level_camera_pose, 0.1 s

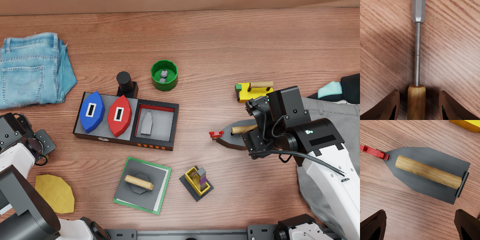R 198 744 228, -15 94 29, 89 0 46, 67. L -419 876 239, -25 91 33, 80 0 60, 41. Camera 893, 0 94 34, 100 0 0
R550686307485594529589500546067 L395719310475591533580500560041

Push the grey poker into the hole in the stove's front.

R550686307485594529589500546068 L394719309475591533580500560040
